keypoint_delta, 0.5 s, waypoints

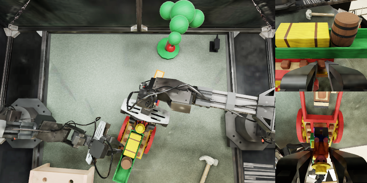R 6 685 -28, -15 87 -48, 95 -1 -30, 28. L -68 758 -103, 81 49 -31, -36 0 -93, 11. Camera 861, 0 99 15, 100 0 0

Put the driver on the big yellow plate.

R498501501525501493472501509 L500500500504500510496500489
